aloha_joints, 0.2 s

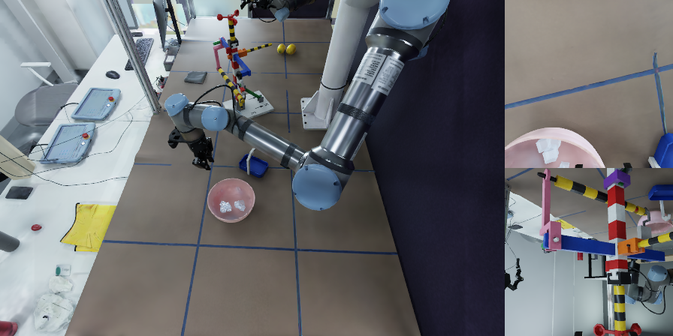R joints 51 -85 121 -9 107 -149, 446 -220 479, 47 86 -22, -88 48 1, 44. L joints -68 -113 -93 -71 -135 -8, 570 520 195, -19 4 -98, -21 -98 0, 37. Camera 360 1117 1016, 3 -58 -82, -100 -4 -2
[-1.193, -1.968, -1.629, -1.242, -2.350, -0.143, 0.42, 0.892, -1.492, 2.118, -0.151, 1.870, -2.608, 0.50]

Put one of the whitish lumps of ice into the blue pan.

[-1.214, -1.874, -1.549, -1.238, -2.353, -0.145, 0.43, 0.892, -1.492, 2.118, -0.151, 1.870, -2.608, 0.51]
